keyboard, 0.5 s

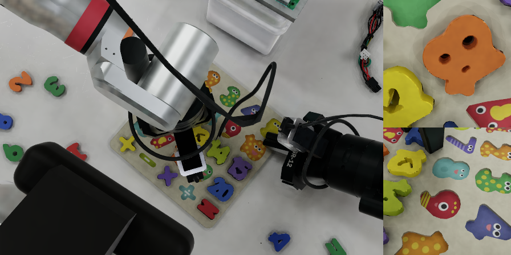R 138 806 122, -75 57 34, 42 0 91, 0. L -25 807 164, 0 100 0, -96 0 -28, 38. Camera 826, 0 98 18, 100 0 0

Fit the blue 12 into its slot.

L> z15
